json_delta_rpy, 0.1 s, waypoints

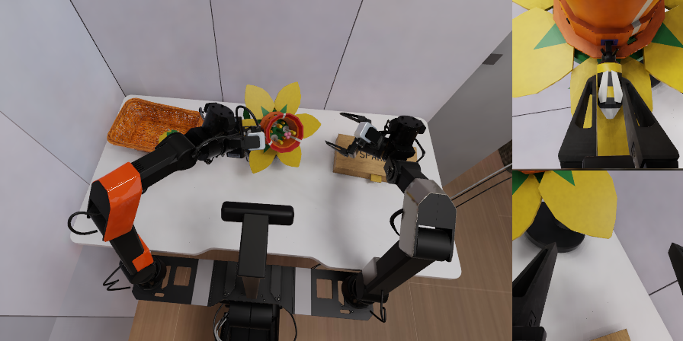R 400 -204 215, 52 83 -20, 81 -40 43, 88. L 353 40 233, 66 -49 -57, -70 -13 -70, 19. Camera -106 -4 889, 46 2 -89, 8 -100 1

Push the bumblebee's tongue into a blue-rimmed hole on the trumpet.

{"right": {"position": {"x": 0.5, "y": 0.8, "z": 0.1}, "rotation": {"roll": 0.0, "pitch": -0.2, "yaw": 0.5}, "grip": 0.92}, "left": {"position": {"x": 1.0, "y": -5.4, "z": -1.0}, "rotation": {"roll": -0.1, "pitch": 0.0, "yaw": 0.0}, "grip": 0.05}}
